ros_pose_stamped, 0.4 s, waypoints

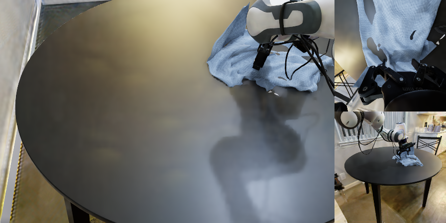R 850 -73 34, 32 4 -95, -81 53 -25, 88. Camera -151 362 806, 72 -11 -68, -16 -99 0
pose: {position: {x: 0.8500, y: -0.0727, z: 0.0341}, orientation: {x: -0.480, y: 0.862, z: -0.060, w: 0.151}}
gripper: {position: 0.0881}

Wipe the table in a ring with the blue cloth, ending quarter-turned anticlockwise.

pose: {position: {x: 0.8635, y: 0.0293, z: 0.0221}, orientation: {x: -0.517, y: 0.837, z: -0.032, w: 0.179}}
gripper: {position: 0.0884}
